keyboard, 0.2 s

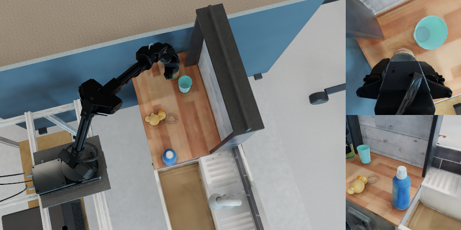R 0 1043 417, 16 99 -2, -13 0 -99, 43. Camera 1109, 1 97 24, 100 -1 0

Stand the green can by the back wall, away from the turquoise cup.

> a1 r4 x43
